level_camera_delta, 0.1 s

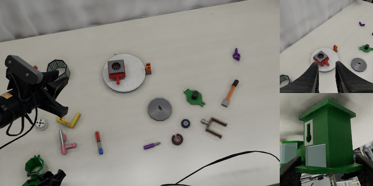R -309 917 122, -66 68 32, -60 -22 -77, 67. L -188 642 332, 51 50 70, 81 0 -58, 22. Camera 986, 0 91 42, 100 0 0

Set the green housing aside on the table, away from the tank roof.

R496493501502498502459 L500500500500500500501
